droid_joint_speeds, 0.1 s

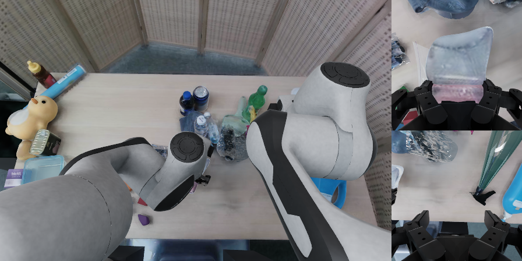R joints -13 -25 13 -150 5 115 -52, 346 -247 246, -18 0 -98, 5 -100 -1, 85. L joints -28 4 -10 -152 2 156 -62, 328 -14 82, 0 0 -100, -39 -92 0, 68. Camera 192 -26 854, 36 -1 -93, 3 -100 2

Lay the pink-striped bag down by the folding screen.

[0.00, 0.00, 0.00, 0.00, 0.00, 0.00, 0.00, 0.00, 0.00, 0.00, 0.00, 0.00, 0.00, 0.00, 0.00, 0.67]
